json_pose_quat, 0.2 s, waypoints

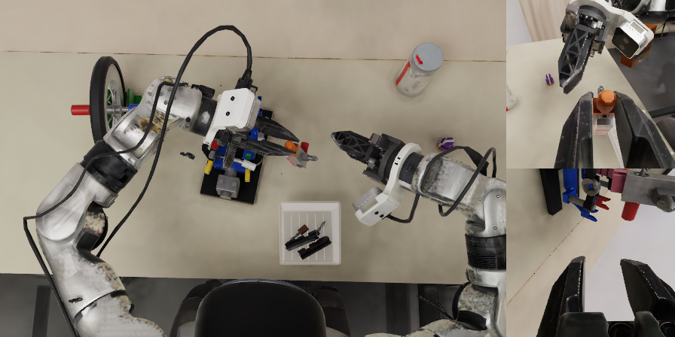R 313 -108 178, 46 74 -49, 4 54 84, 27. L 286 -29 224, -20 -94 -27, -98 22 -3, 12. Camera 72 8 938, 25 1 -97, 5 -100 0
{"right": {"position": [0.313, -0.108, 0.178], "rotation": [0.202, 0.130, 0.853, 0.463], "gripper": 0.027}, "left": {"position": [0.286, -0.029, 0.224], "rotation": [0.466, 0.491, -0.626, 0.387], "gripper": 0.012}}

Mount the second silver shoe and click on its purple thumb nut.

{"right": {"position": [0.344, -0.136, 0.154], "rotation": [0.235, 0.149, 0.878, 0.390]}, "left": {"position": [0.316, -0.011, 0.222], "rotation": [0.419, 0.550, -0.620, 0.370], "gripper": 0.000}}
